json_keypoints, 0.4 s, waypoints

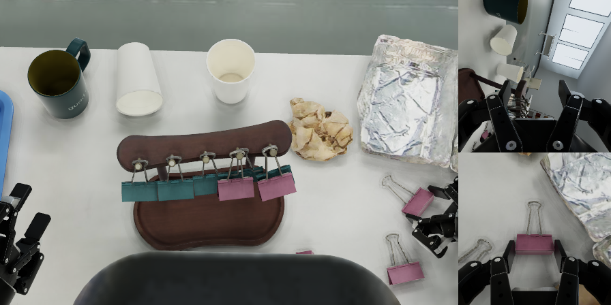R 388 -311 19, 42 40 -81, 77 -63 9, 55. L 320 249 213, 92 -31 -22, 28 16 95, 67. Camera 48 -13 1149, 35 1 -94, 2 -100 0
{"right": {"points": [336.8, -358.7, 116.8, 358.8, -286.7, 16.0, 416.6, -334.3, 22.7]}, "left": {"points": [209.5, 286.6, 239.6, 332.6, 255.9, 254.1, 307.9, 242.2, 171.3]}}

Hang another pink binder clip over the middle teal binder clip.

{"right": {"points": [338.0, -358.1, 117.2, 377.7, -300.8, 18.5, 399.8, -319.0, 21.0]}, "left": {"points": [209.5, 286.5, 239.6, 332.6, 255.9, 254.2, 307.9, 242.2, 171.3]}}
